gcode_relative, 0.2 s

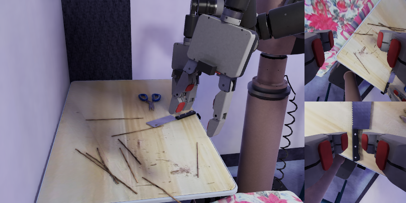R 330 -90 54, 9 8 -99, 43 -90 -4, 37. L 419 414 254, 28 1 -96, 61 -77 17, 106. Camera 632 1169 659, -13 -90 -41, -99 14 0

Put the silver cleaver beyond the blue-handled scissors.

T1 G91 G1 X0.0 Y0.7 Z-8.0 A0.0 B0.0 C0.0 S37.3
T2 G91 G1 X0.0 Y0.0 Z0.0 A0.0 B0.0 C0.0 S105.4
